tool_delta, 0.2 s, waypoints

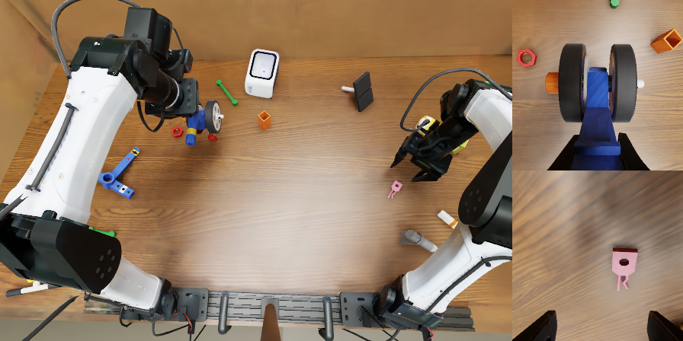R 343 672 269, -24 96 -16, 78 10 -61, 58. L -171 505 359, 11 93 35, 99 -10 -6, 21. Camera 748, -4 92 38, 100 5 0

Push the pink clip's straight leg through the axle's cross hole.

R514516516490501502499 L500500500500500500479
